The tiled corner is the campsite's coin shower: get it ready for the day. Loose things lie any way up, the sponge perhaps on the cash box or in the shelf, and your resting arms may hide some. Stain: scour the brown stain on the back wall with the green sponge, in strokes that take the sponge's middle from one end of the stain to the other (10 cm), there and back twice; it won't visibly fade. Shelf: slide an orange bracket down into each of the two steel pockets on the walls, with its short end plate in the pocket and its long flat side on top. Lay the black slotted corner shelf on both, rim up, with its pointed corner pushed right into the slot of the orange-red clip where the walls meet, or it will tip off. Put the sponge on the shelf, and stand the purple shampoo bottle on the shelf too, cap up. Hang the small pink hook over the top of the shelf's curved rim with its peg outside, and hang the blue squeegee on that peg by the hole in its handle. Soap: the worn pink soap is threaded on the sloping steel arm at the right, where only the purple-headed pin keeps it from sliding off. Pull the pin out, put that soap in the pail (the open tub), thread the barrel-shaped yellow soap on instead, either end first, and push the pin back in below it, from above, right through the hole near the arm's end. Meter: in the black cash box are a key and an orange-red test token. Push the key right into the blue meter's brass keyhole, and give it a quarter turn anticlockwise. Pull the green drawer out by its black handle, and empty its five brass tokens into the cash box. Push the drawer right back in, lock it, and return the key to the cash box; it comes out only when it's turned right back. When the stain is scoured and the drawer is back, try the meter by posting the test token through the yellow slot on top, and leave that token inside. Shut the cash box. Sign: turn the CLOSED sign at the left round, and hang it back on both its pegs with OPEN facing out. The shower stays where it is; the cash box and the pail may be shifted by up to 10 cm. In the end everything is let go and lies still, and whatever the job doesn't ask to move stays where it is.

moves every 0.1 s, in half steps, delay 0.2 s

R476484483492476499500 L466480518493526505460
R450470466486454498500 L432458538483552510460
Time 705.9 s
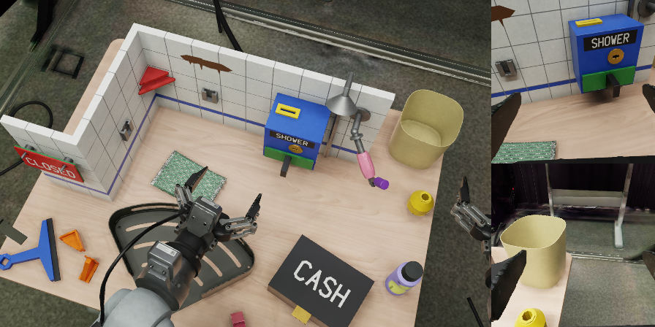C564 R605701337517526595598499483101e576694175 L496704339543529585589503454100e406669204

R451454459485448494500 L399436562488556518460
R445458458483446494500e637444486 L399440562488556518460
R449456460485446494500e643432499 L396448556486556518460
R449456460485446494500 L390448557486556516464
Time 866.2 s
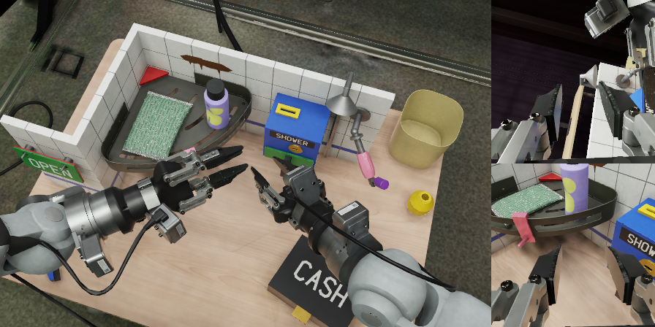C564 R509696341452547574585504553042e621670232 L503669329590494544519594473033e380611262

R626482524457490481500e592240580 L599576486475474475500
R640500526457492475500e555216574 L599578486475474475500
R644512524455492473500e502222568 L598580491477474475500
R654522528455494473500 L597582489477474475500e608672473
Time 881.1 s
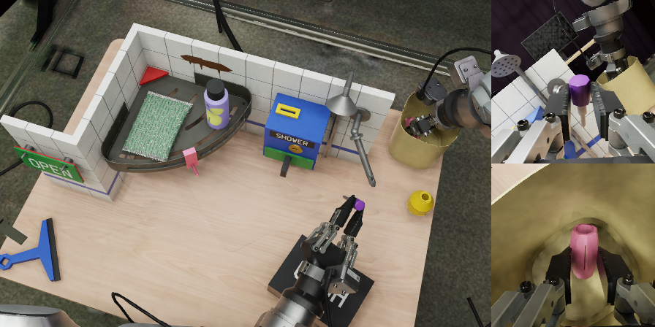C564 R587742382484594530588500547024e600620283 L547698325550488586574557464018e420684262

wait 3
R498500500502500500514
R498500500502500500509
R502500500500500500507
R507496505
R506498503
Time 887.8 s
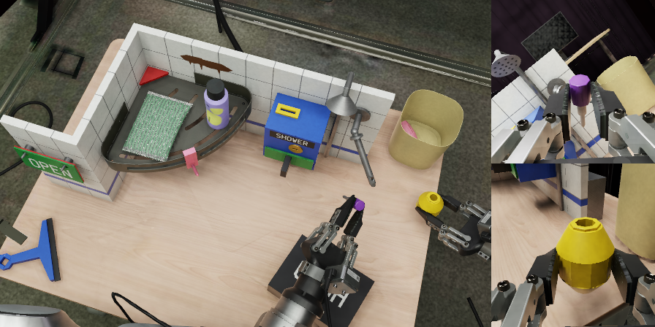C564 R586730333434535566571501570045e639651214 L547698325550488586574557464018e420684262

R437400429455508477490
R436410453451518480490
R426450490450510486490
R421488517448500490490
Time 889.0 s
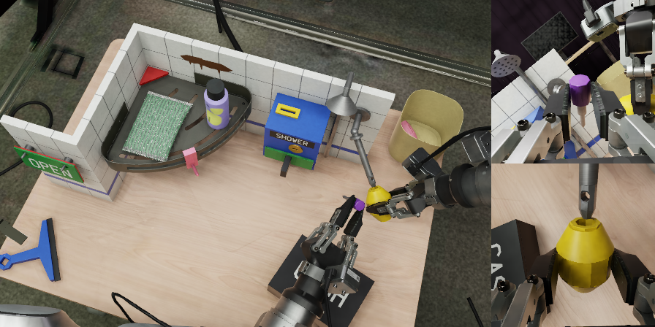C564 R559723332446583515569534564045e639630243 L547698325550488586574557464018e420684262

R500496502
R498496500
R498496500
R498496500
R498496500
R498496500
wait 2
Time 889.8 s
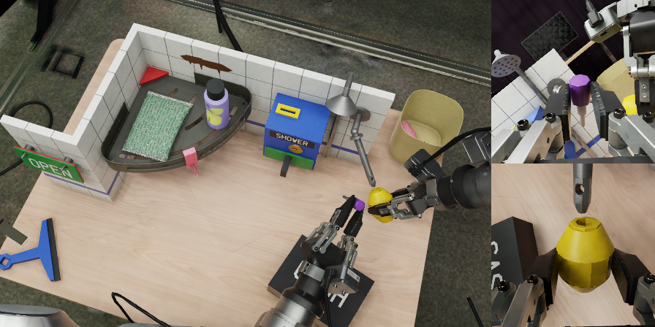C564 R559724332447583515570534563045e639630244 L547698325550488586574557464018e420684262

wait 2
R498498502
R495498505
R493498507
R491496509498502500490e493468525
R493494511e493458527
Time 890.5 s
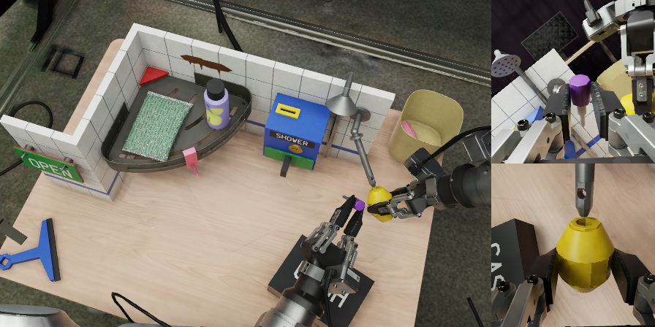C564 R559723332446583515569534563045e638629244 L547698325550488586574557464018e420684262

R502496514
R498494514
R496494515e491472523
R494492517e487462528
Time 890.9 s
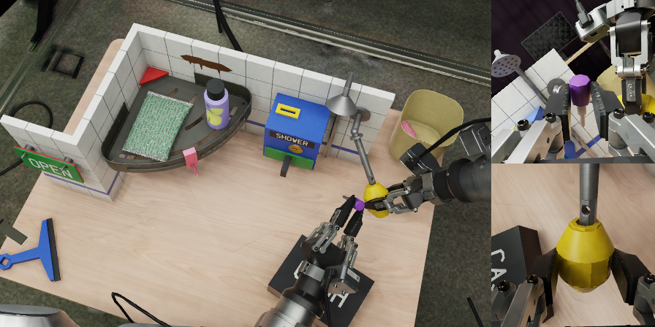C564 R557722334446583514570535562045e637624248 L547698325550488586574557464018e420684262

R496492517
R494490517
R494490515
R495494511e487462524
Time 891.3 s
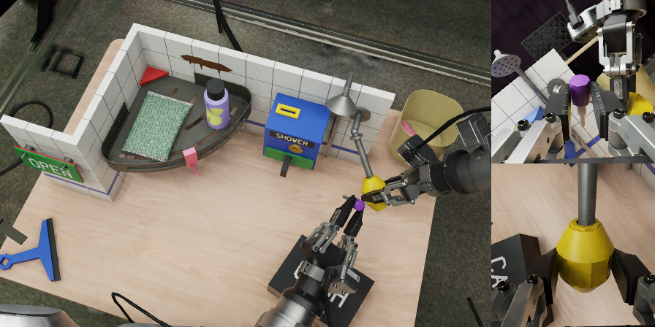C564 R556720337446583514570535562045e635619252 L547698325550488586574557464018e420684262

R494490515e483454528
R492486521
R490486521
R489482525e482470522
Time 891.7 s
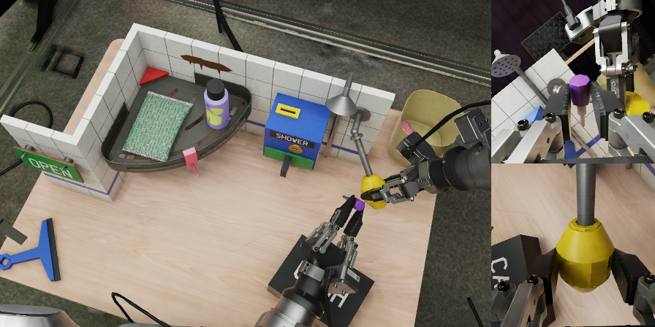C564 R556720337447584513570536562045e633613255 L547698325550488586574557464018e420684262

R485478530e479462527
R494488517
R493490513
R495494509
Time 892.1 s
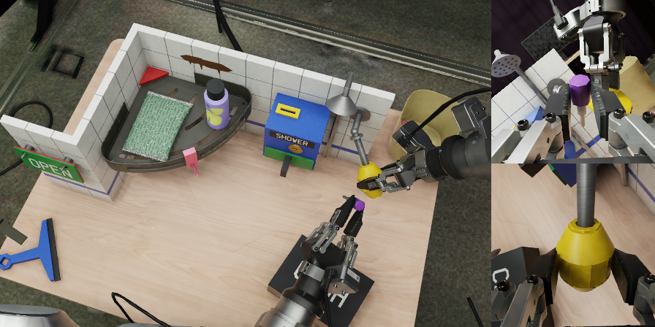C564 R554717342446583515570535562045e630608259 L547698325550488586574557464018e420684262

R493492513e480470520
R492488515e475462525
R494490515
R493492513
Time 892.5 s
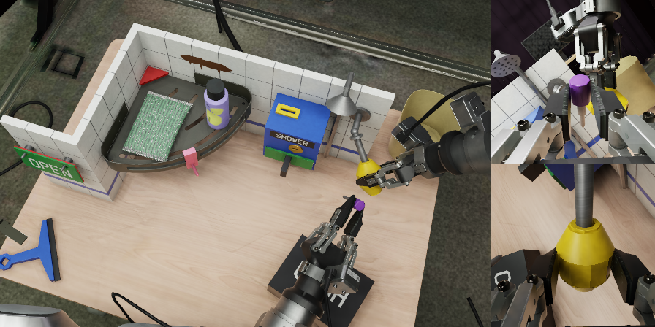C564 R553716343446583514570535562045e628606261 L547698325550488586574557464018e420684262

R493492513
R490488517e476474521
R488486519e473468523
R492488517
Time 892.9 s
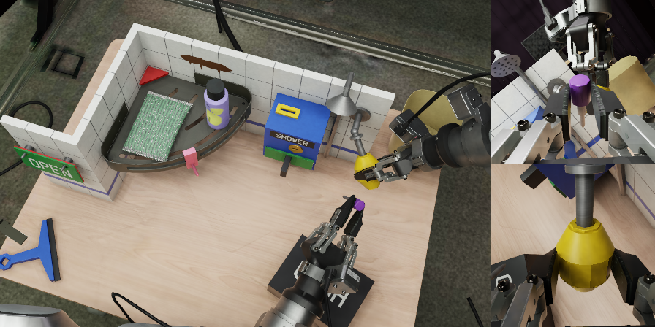C564 R552714345446583514570535562045e626603264 L547698325550488586574557464018e420684262

R493492513
R493492513
R492488517e476480517
R490486519e472474519
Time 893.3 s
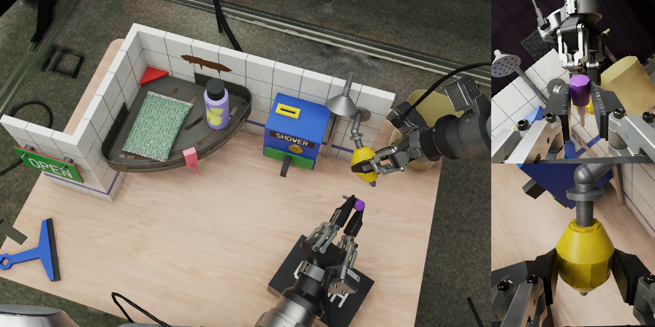C564 R551712347446583514570535562045e622598267 L547698325550488586574557464018e420684262

R493490513
R496498504
hold
hold
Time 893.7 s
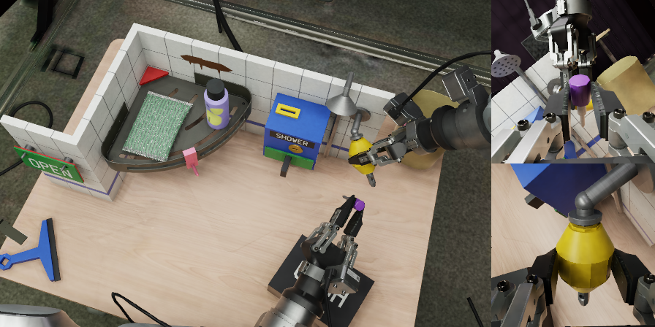C564 R549710350446583515570534562045e619596269 L547698325550488586574557464018e421684263

hold
L524500515496500498490
L543500527492500497490
L537494524494498497490
L529498521496498498490
L528502519496500498490
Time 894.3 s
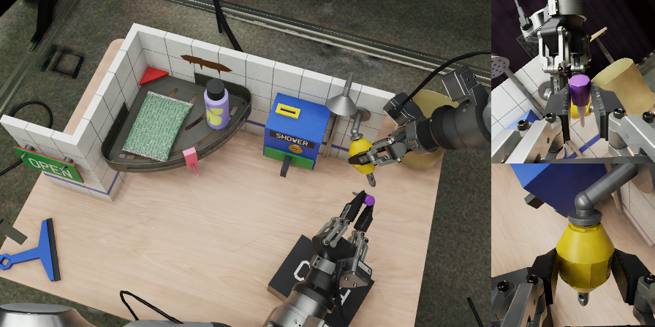C564 R549710350446583515570534562045e619596269 L552698328550491586575554462018e424686263

L526498519496500496490
L522500516
L515500510498500500490
L511504511
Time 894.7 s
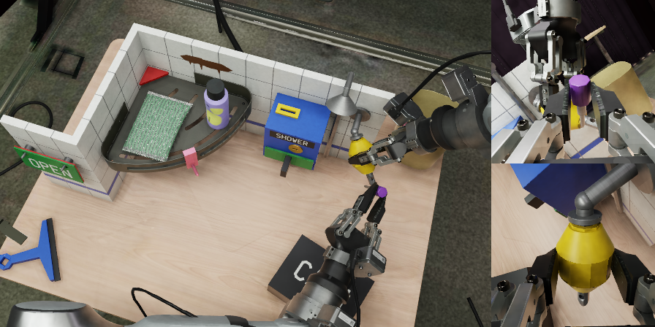C564 R549710350446583515570535562045e619596269 L557698331550493586576552461018e429688265

L511504511
L512504513
L512506513
L511506511498500498490
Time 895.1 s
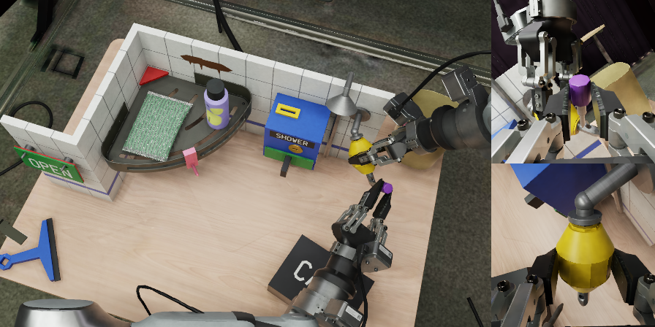C564 R549710350446583515570535562045e619596269 L559698333550494586576552460018e431689265

L509504507
L504500504
hold
hold
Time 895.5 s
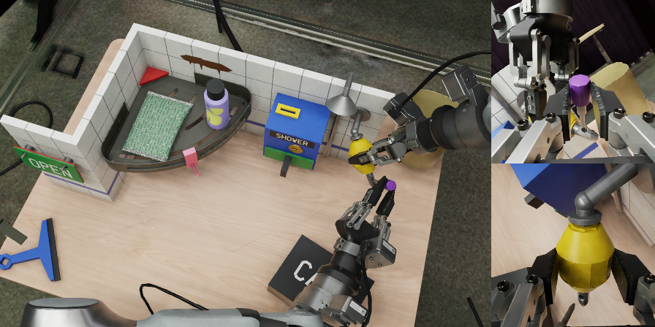C564 R549710350446583515570535562045e619596269 L561699335550494587576551460018e433689266

hold
L500502504
L501504506
L501506506
L502506504
L500506504
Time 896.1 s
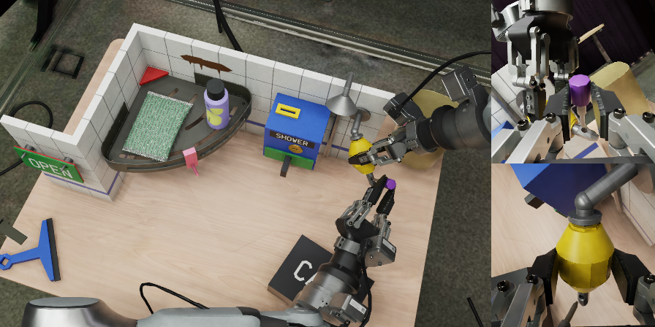C564 R549710350446583515570535562045e619596269 L561700335550494587576551460018e433689266

L498508504
L497508506
L497510506
L497508506
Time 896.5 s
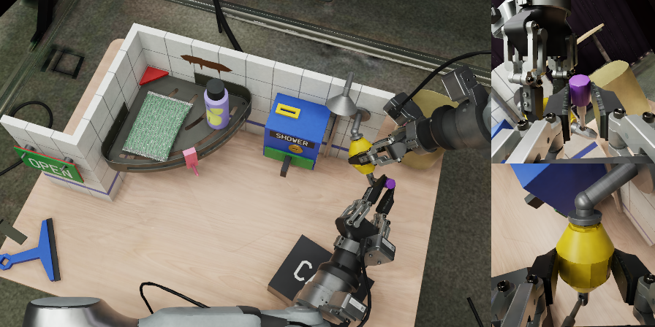C564 R549710350446583515570535562045e619596269 L561701336550494586576551459018e434689266

L495510507
L495510507
L493514509
L493516509
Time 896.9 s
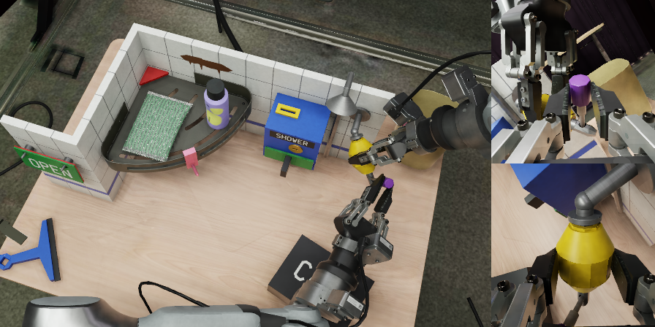C564 R549710350446583515570535562045e619596269 L561703337550494586576550459018e433689266

L495514509
L495510507
L497508506
L497508506
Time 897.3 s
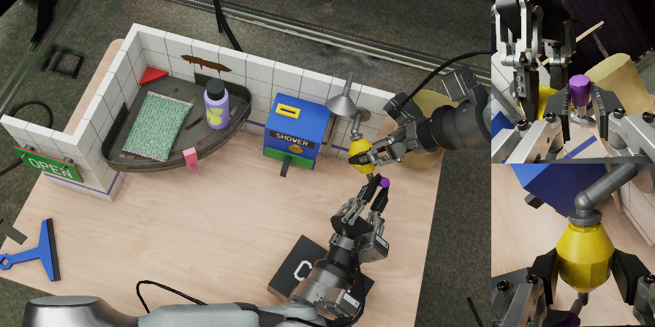C564 R549710350446583515570535562045e619596269 L560705339550494586576551459018e433689266

L497508506
L496508504
L495510505
L500500500500500500490
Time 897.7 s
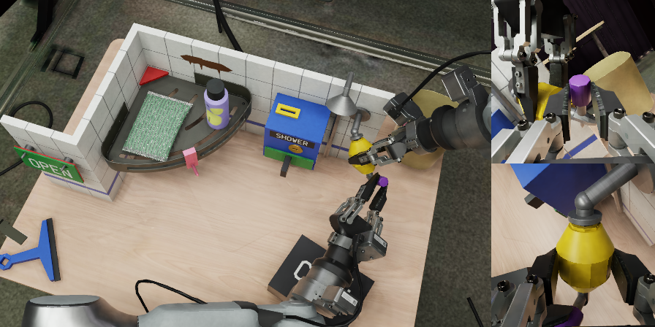C564 R549710350446583515570535562045e619596269 L560706339550494586576550459018e433689267

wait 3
R503504494
R507510489
R505508489500500500515 L500502500500500500518
R503506494500500500515 L500502500500500500518
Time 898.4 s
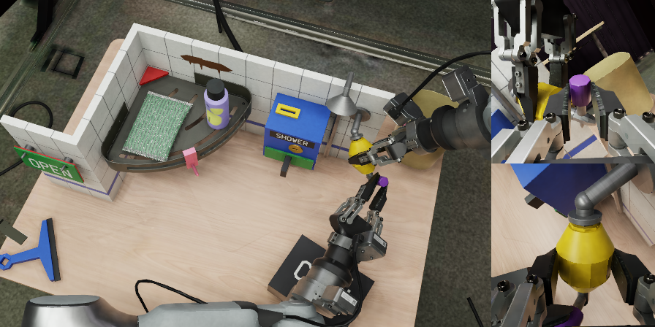C564 R549710350446583515570535563045e619596269 L560706339550494586576550459018e433689267

R504506496500500500513 L498500500500500500515
R506504497500500498505e496494502
R506504499e496492502
hold
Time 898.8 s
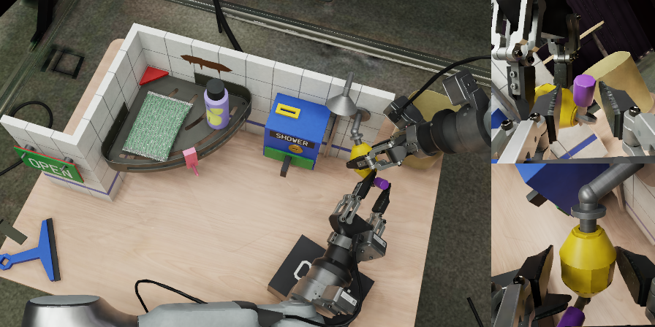C564 R549711349445582515570535563058e619596268 L560706339550494586576550459034e433689267

hold
R514484496 L488502479
R523468493 L477504458
R541440489 L457514426494506503466
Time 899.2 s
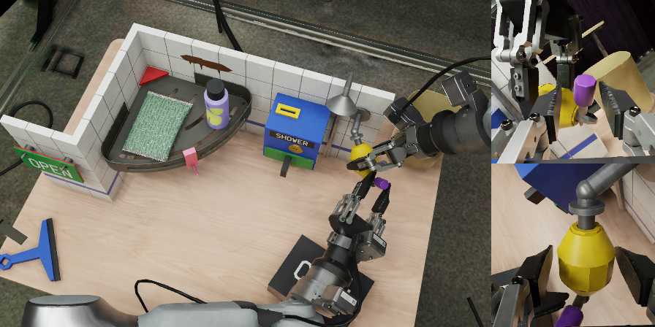C564 R550710349446583515570534563059e620594267 L558706339550494586577550460034e431688266

R552426484 L445520406490514503466
R536450494 L433534409477530509478
R512486497e490474497 L430544418465546512500
R501504492e483478508 L423538428463550514500e361366516
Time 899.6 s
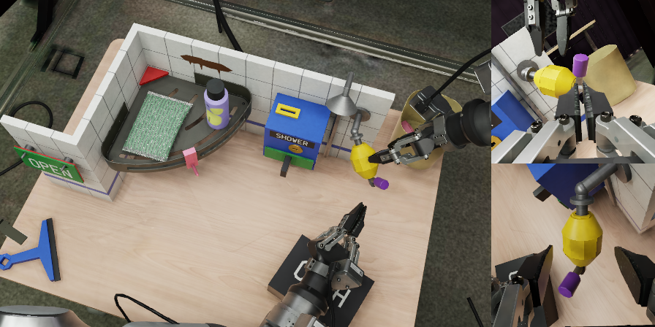C564 R558698348446583516570534563059e622588263 L548712322560504580569548446000e416679263

R504502496 L425538428463550514500e387362513
L423538430463548514500
L422542435466548516500
L424540436466548516500
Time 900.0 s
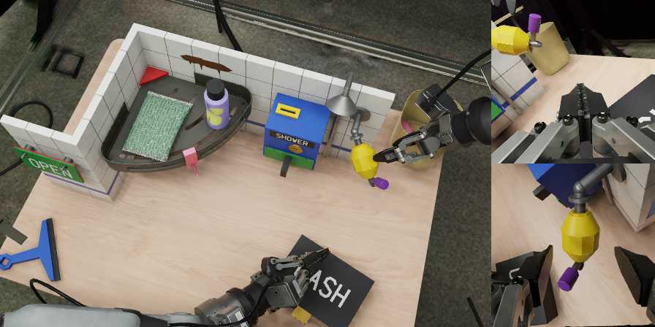C564 R558699347446583515570534563059e620585263 L535720308581527552542535416000e394658266

Re485484506 L422544437466548516500
Re483480508 L421548441466548516500
R504502498 L419552443466548516500
L451532478483526510500
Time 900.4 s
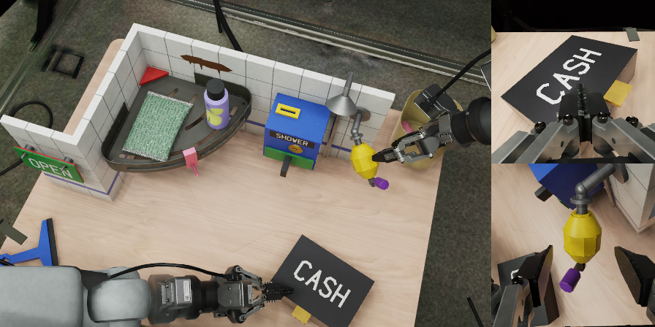C564 R558699347446583515570534563059e619584264 L518730290588547503499508400000e385637269

L481514508498504504500
L498502500
hold
hold
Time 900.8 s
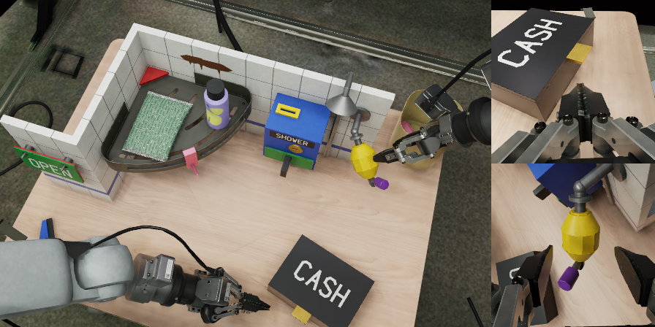C564 R558699347446583515570534563059e618583264 L511734287586551490488500401000e386636270

L525514493
L551528490
L557526487498502498500
L543524493
L532522498
L530520497
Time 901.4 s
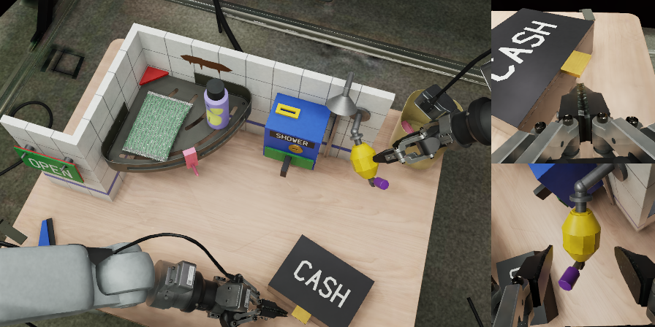C564 R558699346446583515570534563059e618583264 L521739285586550488487499401000e389644272

L516512500
L506504501
L500488502
L500472502
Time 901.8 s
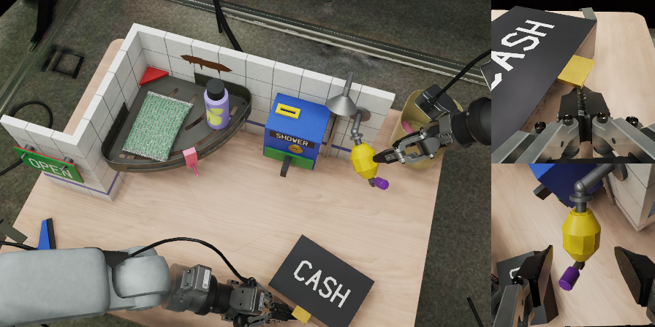C564 R558699346446583515570534563059e618583264 L525741284586550488487499401000e391647273

L500462502
L504458504
L507452505
L509446509
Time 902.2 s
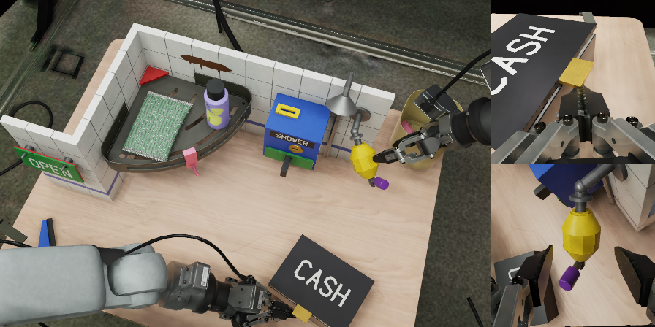C564 R558699346446583515570534563059e618583264 L524737284585551488487499401000e390644273

L514436515
L518430520
L525428527
L528430533
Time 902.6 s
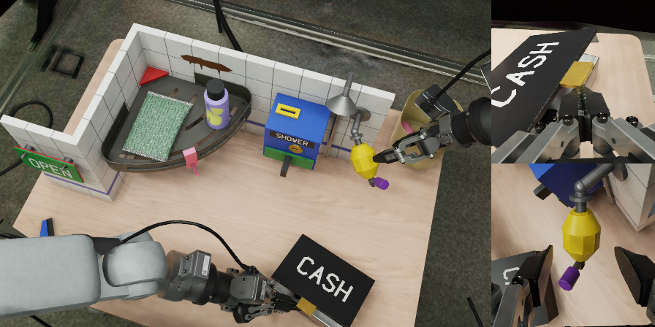C564 R558699346446583515570534563059e618583264 L526725287585551489488498401000e388639273

L533434540e504506504
L534438546e509514507
L538446552
L541456556
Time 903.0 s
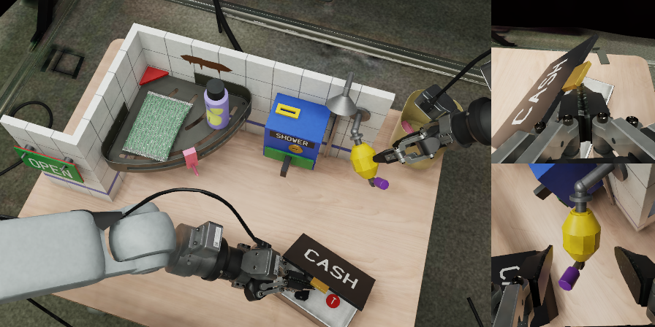C564 R558699346446583515570534563059e618583264 L530715294585551488487498401000e388638274

L527474539
L525482539
L532482547
L537482556
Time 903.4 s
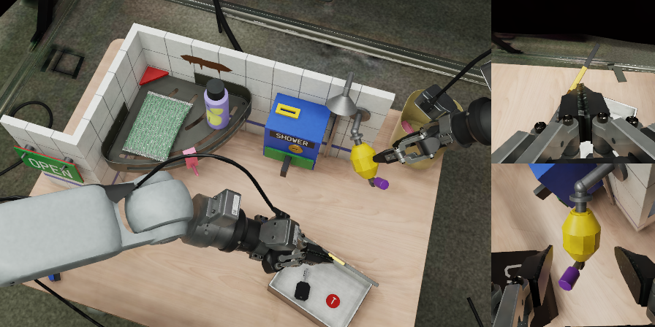C564 R558699346446583515570534563059e618583264 L537707302586550488487499401000e392642278

L533488555
L528496549
L527498545
L515500526
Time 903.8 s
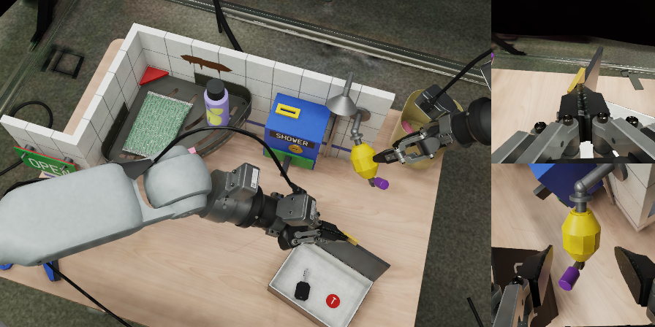C564 R558699346446583515570534563059e618583264 L544705312586550488487499401000e398647283

L505500511
L486470484
L471440461
L480454470
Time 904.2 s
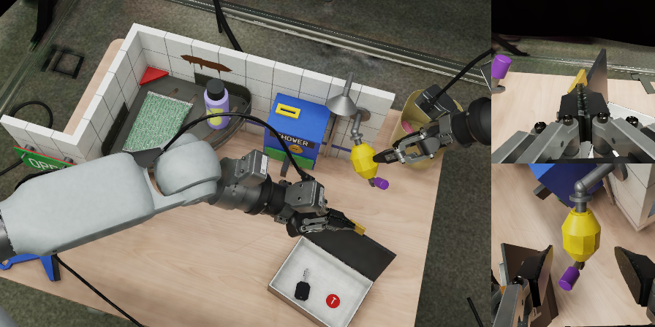C564 R558699346446583515570534563059e618583264 L545704315586550488487499401000e400649285

L496484486
hold
hold
hold
